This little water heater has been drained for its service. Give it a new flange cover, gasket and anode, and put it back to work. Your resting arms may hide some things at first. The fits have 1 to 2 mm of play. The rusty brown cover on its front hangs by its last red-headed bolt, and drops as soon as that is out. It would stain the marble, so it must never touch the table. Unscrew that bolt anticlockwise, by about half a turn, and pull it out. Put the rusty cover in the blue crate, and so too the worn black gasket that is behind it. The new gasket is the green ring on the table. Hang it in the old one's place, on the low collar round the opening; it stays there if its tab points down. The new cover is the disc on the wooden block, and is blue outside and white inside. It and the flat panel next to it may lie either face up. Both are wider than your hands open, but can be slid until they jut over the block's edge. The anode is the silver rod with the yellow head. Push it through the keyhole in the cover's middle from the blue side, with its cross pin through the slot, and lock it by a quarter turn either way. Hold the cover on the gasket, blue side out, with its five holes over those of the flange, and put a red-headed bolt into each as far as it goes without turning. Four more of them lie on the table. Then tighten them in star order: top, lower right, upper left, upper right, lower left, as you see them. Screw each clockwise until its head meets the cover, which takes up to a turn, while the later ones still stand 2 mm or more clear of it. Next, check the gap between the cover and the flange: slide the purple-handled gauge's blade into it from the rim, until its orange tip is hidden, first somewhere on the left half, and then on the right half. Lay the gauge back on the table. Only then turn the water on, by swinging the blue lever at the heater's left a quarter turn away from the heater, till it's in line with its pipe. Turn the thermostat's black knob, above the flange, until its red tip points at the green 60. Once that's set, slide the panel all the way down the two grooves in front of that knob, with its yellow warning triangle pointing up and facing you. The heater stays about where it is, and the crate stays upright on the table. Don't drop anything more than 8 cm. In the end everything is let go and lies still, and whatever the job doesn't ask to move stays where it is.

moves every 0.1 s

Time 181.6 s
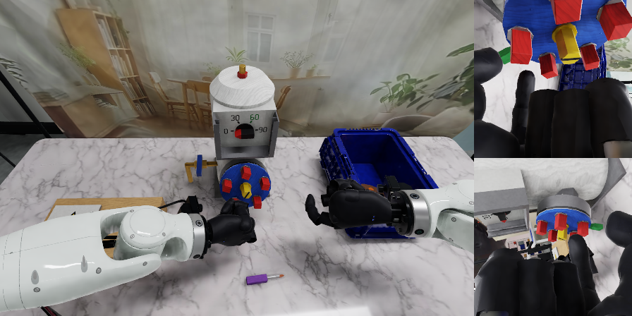C547 R547611322472574561595532505029e617550234 L500629322498565576599490511026e401564253

L499508499502483460500
L501506499501485463500
L502500500502490472500
L502496500502493480500
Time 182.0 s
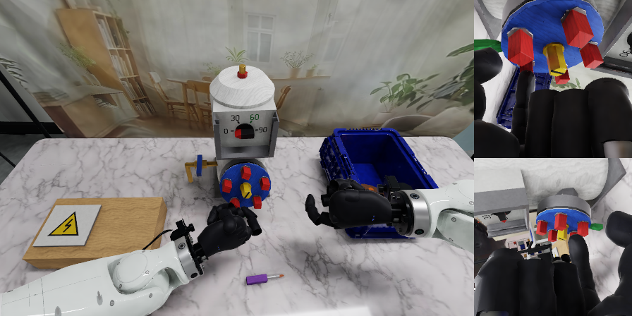C547 R547611322472574561595532505029e617550234 L501628323514559580579445526026e404576244

L500497502501496490500
Le503507494
Le501504496
hold
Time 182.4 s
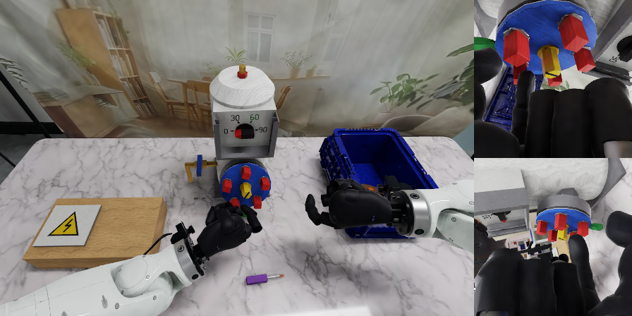C547 R547611322472574561595532505029e617550234 L501628323516558580576441528026e406579242

hold
hold
L499503508
L498506515
L498504515
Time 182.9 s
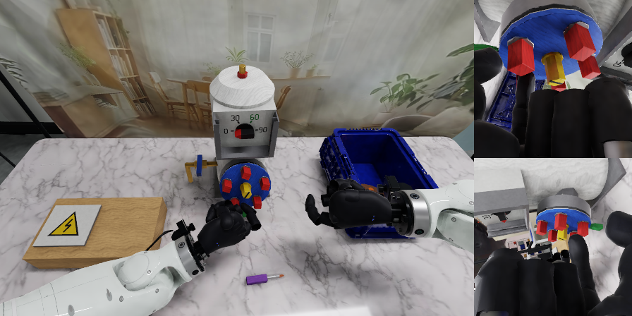C547 R547611322472574561595532505029e617550234 L500630326516558580576441528026e407580243

L499501511
L500499505501500500490
L499498503501500500490
L500497502501501501479
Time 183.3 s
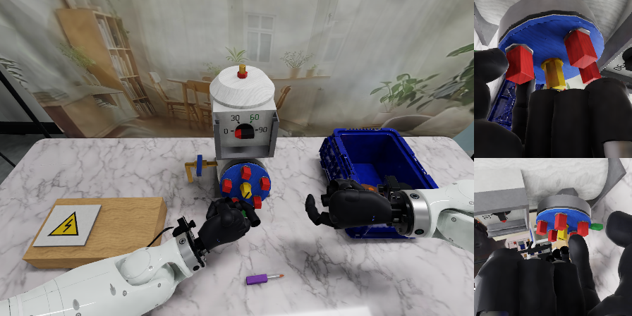C547 R547611322472574561595532505029e617550234 L500630327516558580576441527020e408580243

L499496502501501502483
L499494502501503507488
L499492503501505511488
L499491503501508520488
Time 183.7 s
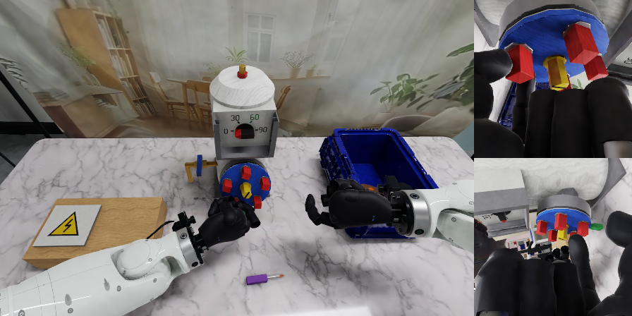C547 R547611322472574561595532505029e617550234 L500630327512560579585453523016e406576246

L500490504501510527490
L501489505501512531490
L502489505500513533490
L502490505500513535490
